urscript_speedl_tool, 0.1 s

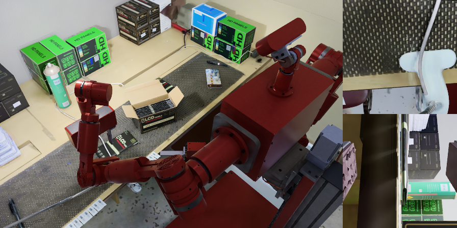R -36 977 681, -100 0 4, 0 -100 0, 50. L -271 848 632, -2 100 3, 74 -1 67, 94. Camera 977, 0 72 69, 100 0 0

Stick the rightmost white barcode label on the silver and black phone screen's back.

speedl(in_tool([-0.022, -0.014, 0.026, 0.00, 0.00, 0.00]), a=5) # right
rq_move(153) # right
speedl(in_tool([0.000, 0.000, 0.000, 0.00, 0.00, 0.00]), a=5) # left
rq_move(0) # left
